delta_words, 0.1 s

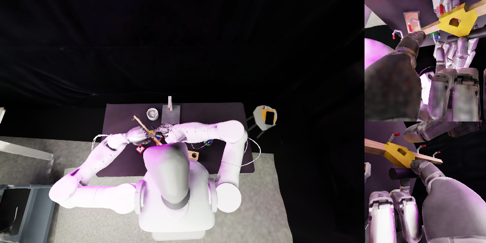R -167 1057 347, -94 33 -12, -24 -85 -46, 13, tips -38 -85 192, -36 -109 195, -24 -81 96, -2 -80 90, 17 -88 80. L -189 1043 286, 49 87 12, 65 -45 61, 28, tips -43 77 187, -41 119 192, -24 86 93, -4 87 86, 15 92 76. Camera 1267, 1 93 36, 100 -2 0

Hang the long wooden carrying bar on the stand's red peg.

R right 17 up 8 away 18 tipaway 6 ccw 4 tipright 6 close 13r500500500l500500500 L left 18 up 5 away 12 tipnear 6 ccw 7 tipleft 5 open 3t500501500i500499500r500500500
